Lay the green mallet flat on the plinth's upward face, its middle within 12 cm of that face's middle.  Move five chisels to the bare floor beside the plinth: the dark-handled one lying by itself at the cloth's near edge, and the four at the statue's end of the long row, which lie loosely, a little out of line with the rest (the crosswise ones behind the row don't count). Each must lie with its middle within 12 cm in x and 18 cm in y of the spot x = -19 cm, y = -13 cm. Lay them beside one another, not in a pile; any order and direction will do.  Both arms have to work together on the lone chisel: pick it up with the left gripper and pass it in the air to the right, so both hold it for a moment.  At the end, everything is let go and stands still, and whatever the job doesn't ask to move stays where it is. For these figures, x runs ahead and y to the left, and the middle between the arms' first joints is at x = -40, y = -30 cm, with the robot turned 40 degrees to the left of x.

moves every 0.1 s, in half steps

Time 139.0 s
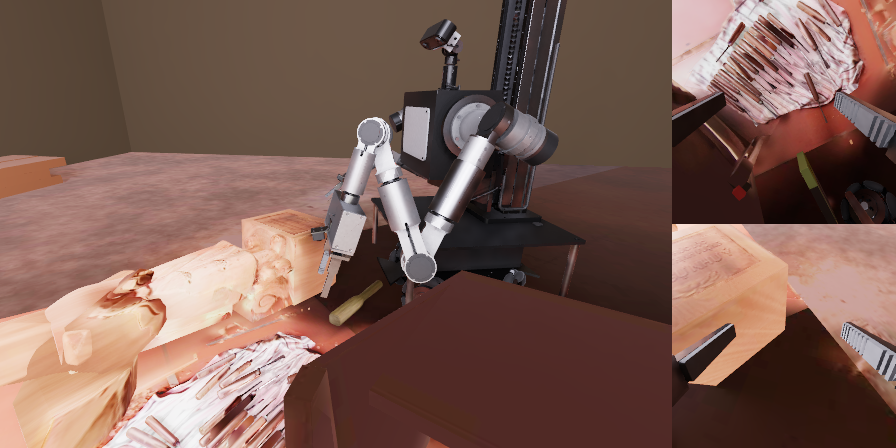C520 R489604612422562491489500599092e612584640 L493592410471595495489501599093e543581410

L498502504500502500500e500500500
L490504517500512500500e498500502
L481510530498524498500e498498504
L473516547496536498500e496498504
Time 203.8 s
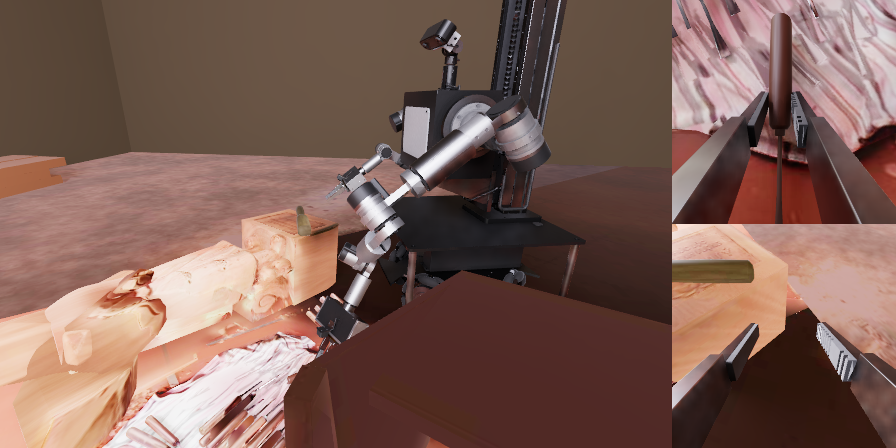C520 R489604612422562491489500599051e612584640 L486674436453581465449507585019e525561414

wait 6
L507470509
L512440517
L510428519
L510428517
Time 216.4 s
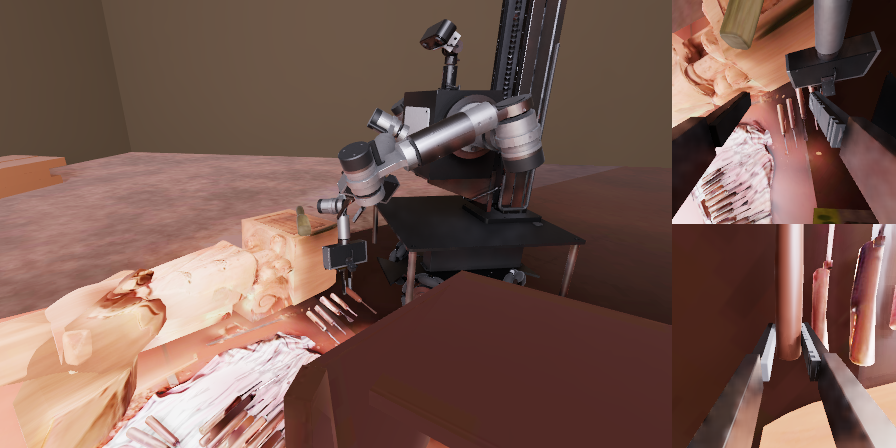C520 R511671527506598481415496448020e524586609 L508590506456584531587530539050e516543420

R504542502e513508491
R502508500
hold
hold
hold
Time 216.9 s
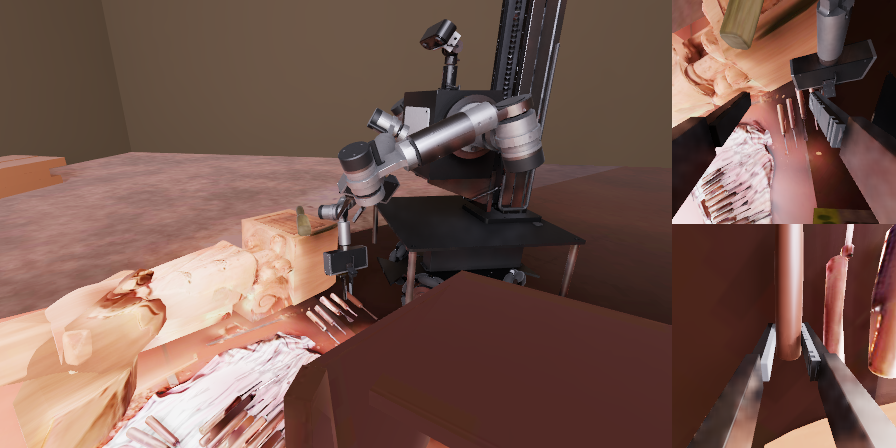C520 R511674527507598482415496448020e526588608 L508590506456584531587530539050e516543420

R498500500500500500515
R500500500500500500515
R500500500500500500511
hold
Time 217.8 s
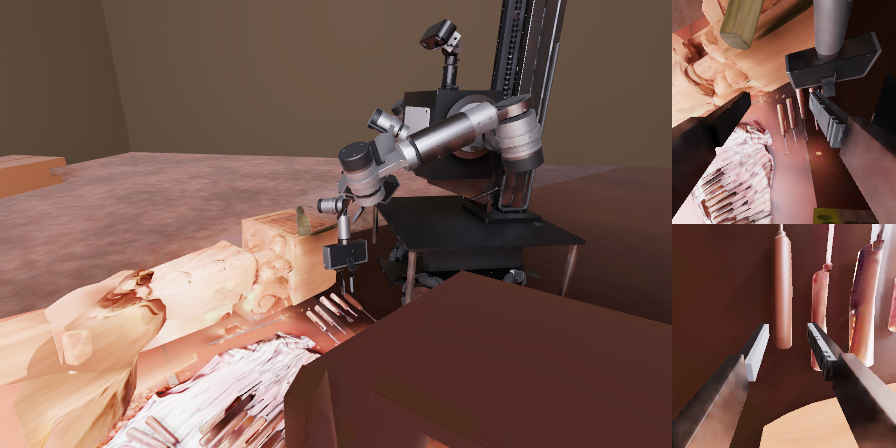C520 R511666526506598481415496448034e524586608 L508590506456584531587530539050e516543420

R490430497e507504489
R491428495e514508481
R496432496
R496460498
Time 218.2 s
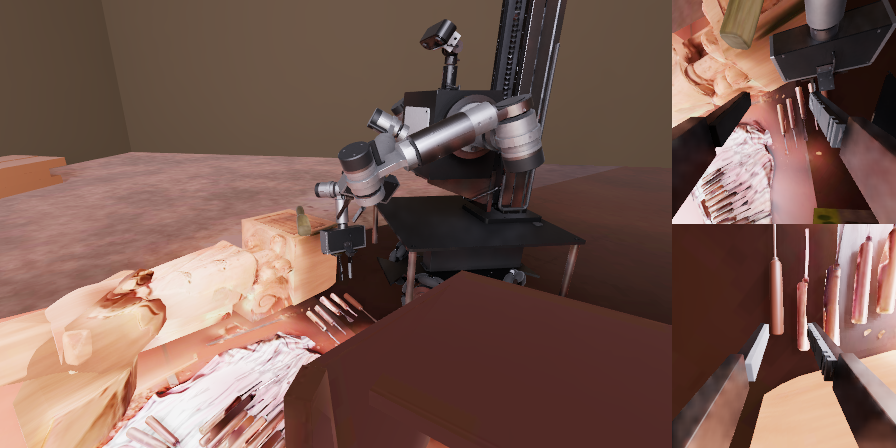C520 R509653526506598481415496448034e524586606 L508590506456584531587530539050e516543420

R498488500
hold
hold
hold
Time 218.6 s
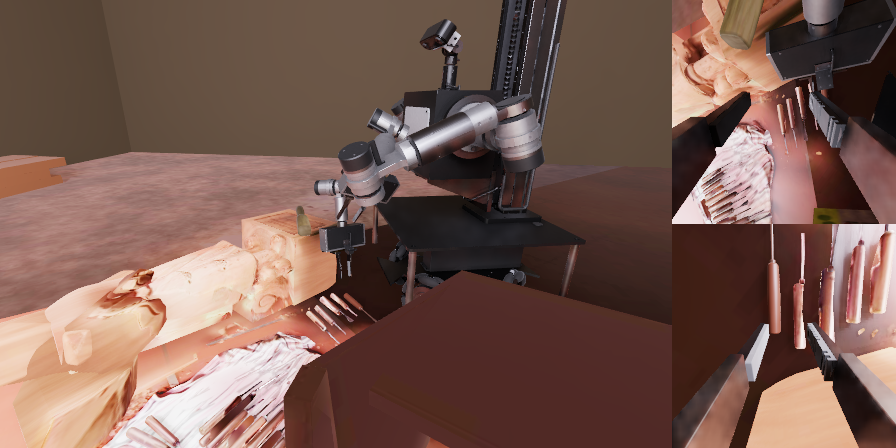C520 R508651525506598481415495448034e523585606 L508590506456584531587530539050e516543420

hold
hold
hold
hold
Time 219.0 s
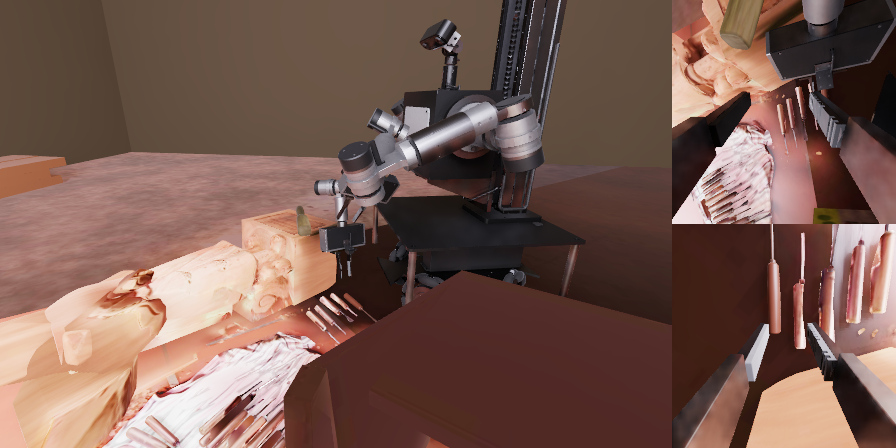C520 R508651525506598481415495448034e523585606 L508590506456584531587530539050e516543420

hold
hold
hold
hold
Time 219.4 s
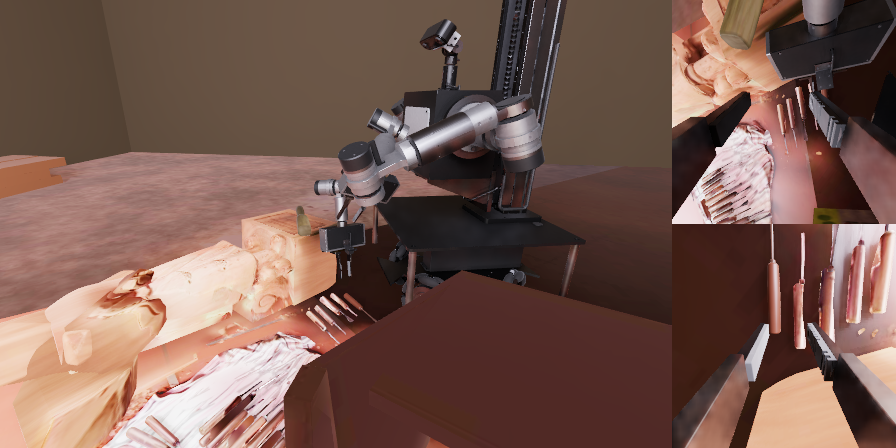C520 R508651525506598481415495448034e523585606 L508590506456584531587530539050e516543420

done
